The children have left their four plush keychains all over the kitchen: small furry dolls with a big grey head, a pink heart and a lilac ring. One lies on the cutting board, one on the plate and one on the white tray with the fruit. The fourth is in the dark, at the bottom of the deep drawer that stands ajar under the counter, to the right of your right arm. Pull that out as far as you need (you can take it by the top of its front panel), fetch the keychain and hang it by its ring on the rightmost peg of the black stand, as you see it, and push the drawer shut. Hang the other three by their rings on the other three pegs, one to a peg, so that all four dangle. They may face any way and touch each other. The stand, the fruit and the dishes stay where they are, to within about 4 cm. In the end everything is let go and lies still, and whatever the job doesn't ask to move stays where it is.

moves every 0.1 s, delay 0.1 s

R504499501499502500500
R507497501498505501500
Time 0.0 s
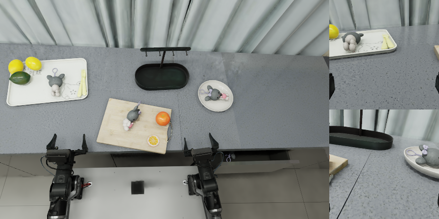C564 R564731327490513599598483512106 L424730324492511599600507507107

R518495502494511502500
R527492503491517503500
R539485503489524506494
R547475503489529509494
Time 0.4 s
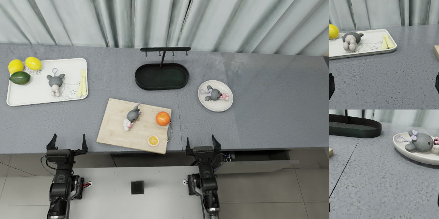C564 R569734328499521598599484505106 L424730324492511599600507507107

R551473501488532511494
R553474500488533513500
R554476497489532514495
R554477495490532515500
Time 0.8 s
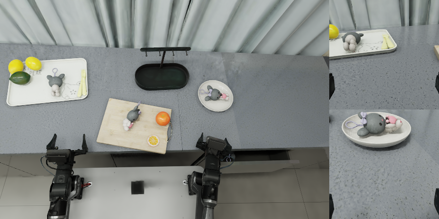C564 R586731327532542585595494468097 L424730324492511599600507507107

R555479492492531517494
R555480491494529517500
R555481488496527517494
R556482486498526517500
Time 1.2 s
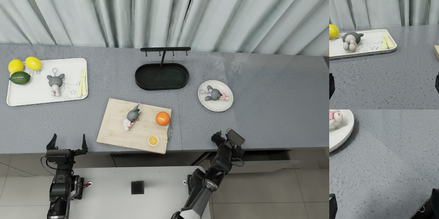C564 R603729324549560563576506436090 L424730324492511599600507507107

R557485480500526518495
R558487477502525519500
R557492471504525520495
R556496467506524520500
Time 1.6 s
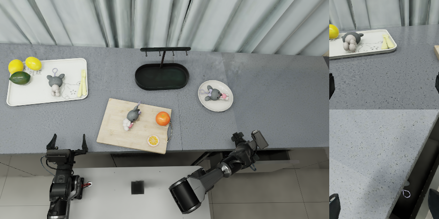C564 R622728316551574545549518415084 L424730324492511599600507507107

R548511467507521523500
R540523468508518526500
R524531480508511526500
R513532491508506524500
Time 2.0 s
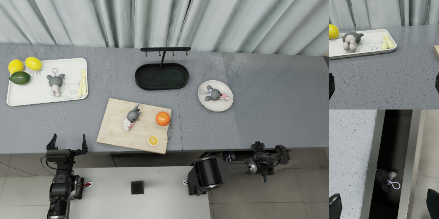C564 R638738305537586535518531407081 L424730324492511599600507507107

R504525501508501520500
R500517506508499517500
R498506508507498511500
R497497508506498507500
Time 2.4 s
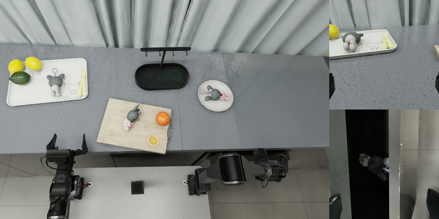C564 R640752302518591537504537407081 L424730324492511599600507507107

R497490507505498504500
R498485507505498502500
R498483506505498500500
R498483506505498500500
